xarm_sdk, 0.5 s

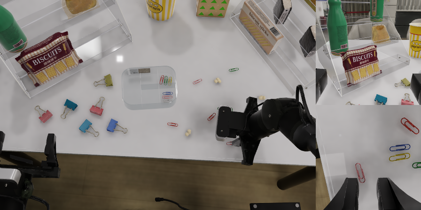R 241 -190 41, 6 18 -98, 99 -13 3, 17. L 180 289 178, 100 -1 -3, -1 -100 -6, 90. Camera 7 6 850, 36 1 -93, 4 -100 0
right.set_servo_cartesian([240.8, -189.7, 40.8, 178.1, -10.7, 82.9])
right.set_gripper_position(164)
left.set_servo_cartesian([180.1, 288.9, 178.2, -119.8, -86.0, -61.0])
left.set_gripper_position(850)

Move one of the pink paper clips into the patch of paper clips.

right.set_servo_cartesian([232.3, -188.3, 42.0, 179.8, -11.6, 98.2])
right.set_gripper_position(177)
